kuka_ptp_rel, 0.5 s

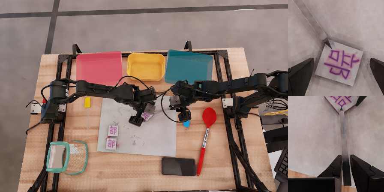R joints -11 84 36 -13 -11 -18, 29 -141 61, -9 52 -85, 99 17 0, 8. L joints 6 125 85 -32 12 29, 10 -12 32, -17 -34 -92, -90 43 1, 69. Camera -220 -9 972, 33 1 -94, -3 -100 -2

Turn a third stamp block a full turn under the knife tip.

R: GRIP(0.2)
L: PTP_REL {A1 -8.41, A2 2.39, A3 3.67, A4 -3.70, A5 -22.50, A6 -59.94}
L: GRIP(69.6)
